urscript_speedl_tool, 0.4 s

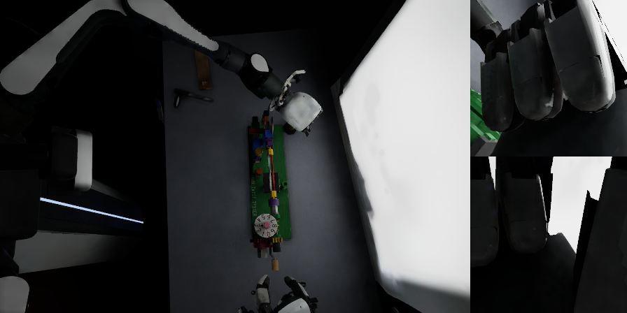R 105 727 -97, -1 51 86, -100 0 -2, 34, tips 33 102 70, 35 42 75, 22 72 5, 35 72 -11, 51 70 -24. L 195 781 374, -7 99 -8, 76 1 -65, 40, tips 36 -104 74, 37 -38 75, 19 -71 12, 34 -70 -2, 41 -78 -26. Camera 866, 0 96 29, 100 0 0

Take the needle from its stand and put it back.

speedl(in_tool([0.000, 0.000, 0.000, 0.00, 0.00, 0.00]), a=5) # right
rq_move(148) # right
set_thumb([0.000, 0.000, 0.000]) # right
set_index([0.000, 0.000, 0.000]) # right
set_middle([0.000, 0.000, 0.000]) # right
set_ring([0.000, 0.000, 0.000]) # right
set_little([0.000, 0.000, 0.000]) # right
speedl(in_tool([0.000, 0.001, 0.013, 0.00, 0.00, 0.00]), a=5) # left
rq_move(151) # left
set_thumb([0.000, 0.000, 0.000]) # left
set_index([0.000, 0.000, 0.000]) # left
set_middle([0.000, 0.000, 0.000]) # left
set_ring([0.000, 0.000, 0.000]) # left
set_little([0.000, 0.000, 0.000]) # left
